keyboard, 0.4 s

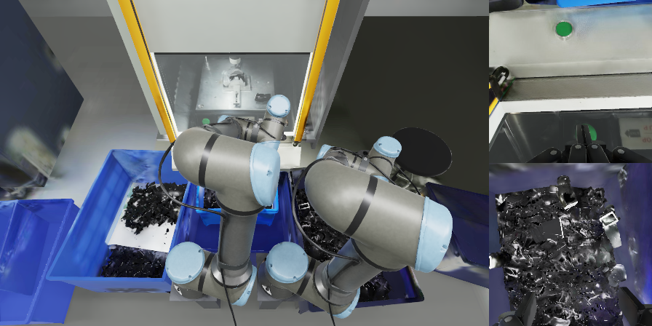R 444 994 502, 0 100 -1, 100 0 0, 87. L 117 919 790, 0 89 45, -100 0 1, 0. Camera 1441, 0 84 55, 100 0 0

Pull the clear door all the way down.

L> r7 s18 z40
